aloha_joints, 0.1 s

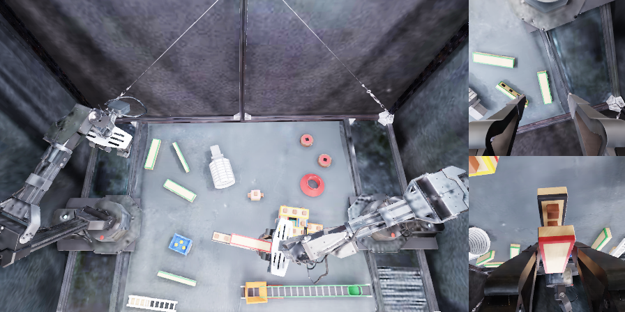R joints 19 0 24 -24 43 -133, -89 -48 136, 12 47 -87, -97 23 -2, 31. L joints 68 -29 27 0 92 -3, 185 400 236, 0 1 -100, 34 94 1, 55. Camera -188 18 1056, 40 2 -92, 0 -100 -2
[1.186, -0.503, 0.474, 0.008, 1.602, -0.047, 0.92, 0.340, -0.002, 0.415, -0.418, 0.758, -2.314, 0.51]

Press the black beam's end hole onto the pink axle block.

[1.186, -0.503, 0.474, 0.008, 1.602, -0.047, 0.94, 0.315, -0.047, 0.306, -0.447, 0.941, -2.193, 0.00]
